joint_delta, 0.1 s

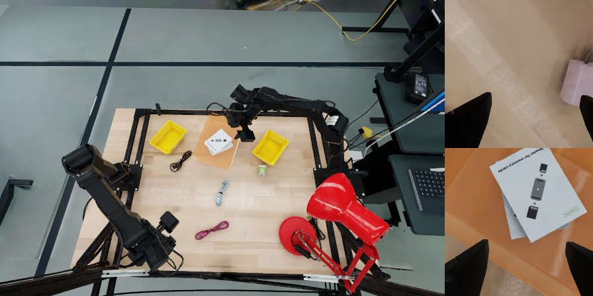R joints -31 119 99 -52 -19 -44, 201 -28 120, -12 42 -90, 96 27 0, 56. L joints -49 101 69 -55 1 -12, -249 252 81, -5 -2 -100, -78 62 3, 65. Camera -262 14 928, 42 1 -91, 2 -100 0

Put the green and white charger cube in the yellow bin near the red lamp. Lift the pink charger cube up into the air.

R500500500500500500501 L419512509478494476501
